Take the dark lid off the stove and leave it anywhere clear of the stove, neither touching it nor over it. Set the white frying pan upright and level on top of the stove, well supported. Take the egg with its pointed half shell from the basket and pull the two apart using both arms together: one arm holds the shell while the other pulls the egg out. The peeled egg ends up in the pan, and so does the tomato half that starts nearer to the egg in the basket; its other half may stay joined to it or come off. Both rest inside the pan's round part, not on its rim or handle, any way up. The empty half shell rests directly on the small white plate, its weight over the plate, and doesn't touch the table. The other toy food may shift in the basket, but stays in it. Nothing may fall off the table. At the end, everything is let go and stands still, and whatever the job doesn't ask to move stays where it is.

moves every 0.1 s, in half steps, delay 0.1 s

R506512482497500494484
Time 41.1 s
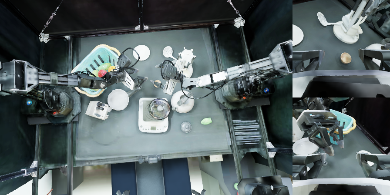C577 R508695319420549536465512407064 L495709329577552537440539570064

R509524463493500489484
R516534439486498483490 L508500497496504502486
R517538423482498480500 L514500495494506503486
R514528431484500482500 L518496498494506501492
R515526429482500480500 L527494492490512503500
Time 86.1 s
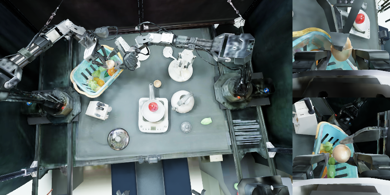C577 R463693332416546471554562443039 L455692336557572461494552585038

R500502500500500500461
R500500500500500500465
R500500500500500500465
R500500498500500500465
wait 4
R516494505
R531484511
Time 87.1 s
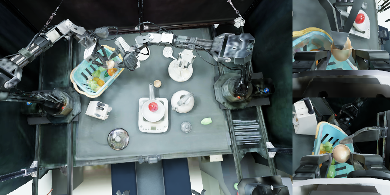C577 R463693332416546471554563443035 L455692336557572460494552585038

R543480514
R543480514
R539482516
R527482516
R523482516
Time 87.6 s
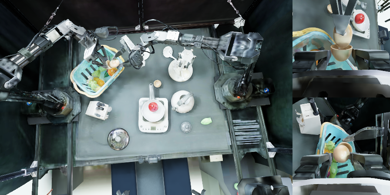C577 R470691333417547470555562444035 L455692336557572460494552585038

R521482516
R522482518
R522482518
R524482520
R523482516
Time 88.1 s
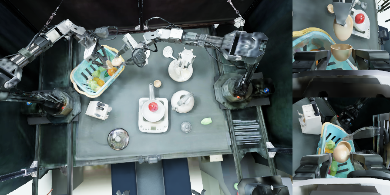C577 R473689334417546470555562443035 L455692336557572460494552585038

R519488514
R511490513
R509492513
R509492513
R509492513
R507492511
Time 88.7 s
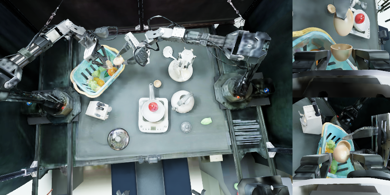C577 R474688334416546470554562444035 L455692336557572460494552585038

R505494511
R503498506
hold
hold
hold
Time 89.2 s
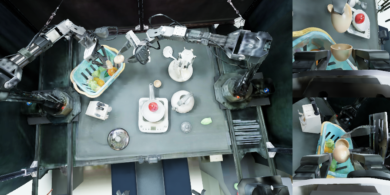C577 R475688336416546471554562443035 L455692336557572460494552585038

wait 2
R510506483502500496490
R519510468503500490490
R529516444506500482490
R533520423508498479490
R531522423510496479490
R533524423510496477490 L511500511502500498490
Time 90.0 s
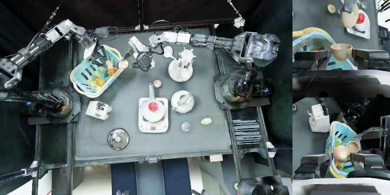C577 R482690326422557474560557445035 L455692336557572460494552585038

R535524425510498475490 L520500522504500498490
R537526427512496475490 L528498527
R535524427514496473490 L541500540508500499490
R537526427515496471490 L554504547510502497490
R534524431512496473490 L558506549510502497490
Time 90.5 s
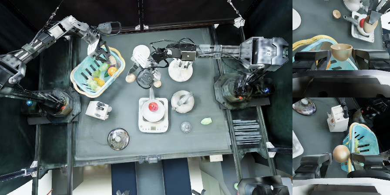C577 R490694312435573478571547447035 L461692344558573465493548588038

R530520432512494475490 L560512552512502497490
R530518436512496475490 L561518554514502495490
R528514436514496477490 L563524554514502495490
R516508453511496485490 L545516536510502497490
R516510451509494485490 L543520532510502497490
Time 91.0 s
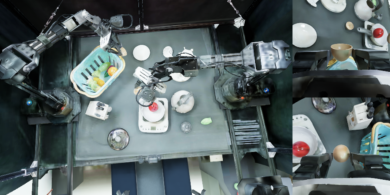C577 R498698299451585483580536451035 L473696356560575471494541591038

R521514450510496481490 L547530536514502495490
R526522438510498477490 L556538543516502495490
R515522449510496483490 L542524528511502495490
R517528449510496483490 L540530526511502495490
R521534448510498479490 L543540530512502495490
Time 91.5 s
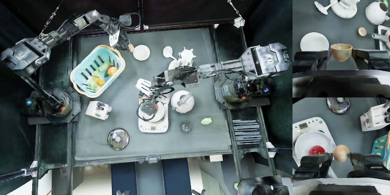C577 R504700291463592487584527453035 L481703364562575477495533594038

R528540436510496475490 L551550535514502495490
R519530449508494481490 L538532522512502495490
R518538455508496483490 L534536519512502495490
R520548460508498483490 L534546523512502495490
R525558450510498479490 L538560526512502495490
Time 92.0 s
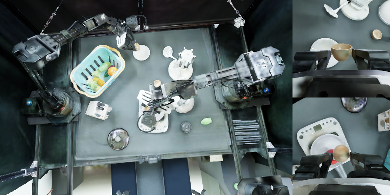C577 R510706281478597492587516454035 L488714371564576484495524597038

R518546459507496485490 L529540517510500497490
R507540472505496490490 L523536510508500497490
R499538486505496494490 L521534508508502497490
R499540490504498496490 L520538506506502497490
R499536488 L518530504506502497490
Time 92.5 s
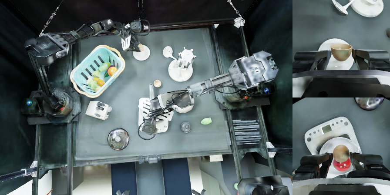C577 R513713277486599494589510455035 L492725376565575489495519598038

R501530488 L514518501
R501532490 L510514497
R501534492 L509510495
R501534492 L507510493
R503532492 L505512490
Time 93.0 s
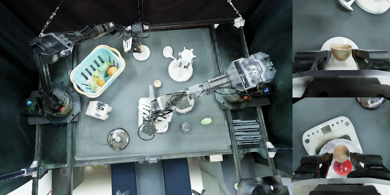C577 R513717276485599494588511455035 L493730377566575490495517598038

R503532492 L505512490
R503532492 L505514488
R503530492 L503512488
R501524492 L503506488
R501518492 L501500486
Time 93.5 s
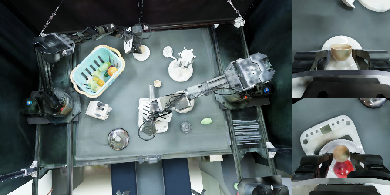C577 R513720276485599494588511455035 L493733378566575491495517598038

R503516492 L501500486
R503514492 L501498488
R503514492 L503498488
R501510494 L503496490
R500506498 L503494492
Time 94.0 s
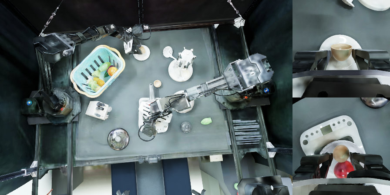C577 R513721276486599495589510456035 L493734377565575490496517598038

R500504500 L500494498
L500492500
L500494502
L502492502
L500494502
L502496500
